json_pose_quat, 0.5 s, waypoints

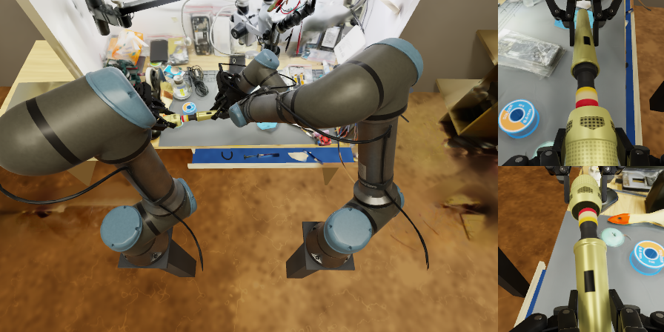R 481 102 97, -14 67 -73, 98 21 1, 32. L 445 258 101, 14 -70 -70, -98 -21 0, 50. Camera -188 -31 949, 46 -1 -89, 1 -100 1
{"right": {"position": [0.481, 0.102, 0.097], "rotation": [0.283, -0.584, -0.724, -0.233], "gripper": 0.032}, "left": {"position": [0.445, 0.258, 0.101], "rotation": [0.244, 0.717, -0.581, 0.298], "gripper": 0.050}}

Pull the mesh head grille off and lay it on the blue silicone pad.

{"right": {"position": [0.482, 0.095, 0.073], "rotation": [0.285, -0.585, -0.723, -0.231], "gripper": 0.000}, "left": {"position": [0.444, 0.270, 0.103], "rotation": [0.242, 0.717, -0.582, 0.298], "gripper": 0.011}}
